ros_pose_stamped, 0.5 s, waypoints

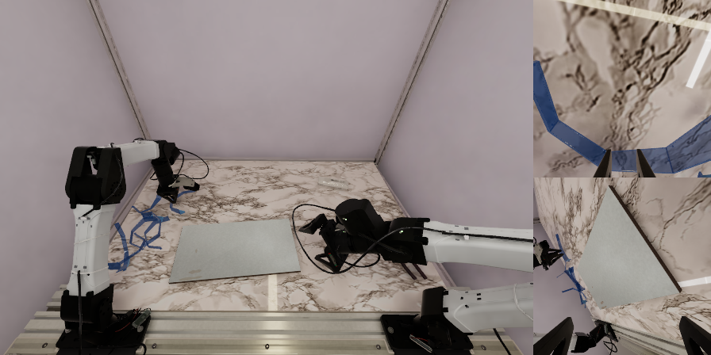R 182 -126 119, 40 61 -69, -47 -51 -72, 94. L 442 375 24, 0 1 -100, -98 -18 0, 21. Camera -160 7 647, 77 -1 -64, 0 -100 2
right_pose: {position: {x: 0.1819, y: -0.1263, z: 0.1195}, orientation: {x: -0.864, y: 0.312, z: -0.091, w: 0.383}}
right_gripper: {position: 0.0938}
left_pose: {position: {x: 0.4418, y: 0.3749, z: 0.0238}, orientation: {x: -0.767, y: 0.641, z: 0.004, w: 0.002}}
left_gripper: {position: 0.0208}

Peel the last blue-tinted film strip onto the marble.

right_pose: {position: {x: 0.1819, y: -0.1264, z: 0.1194}, orientation: {x: -0.864, y: 0.312, z: -0.091, w: 0.383}}
right_gripper: {position: 0.0940}
left_pose: {position: {x: 0.4425, y: 0.4114, z: 0.0166}, orientation: {x: -0.761, y: 0.648, z: 0.008, w: -0.002}}
left_gripper: {position: 0.0195}
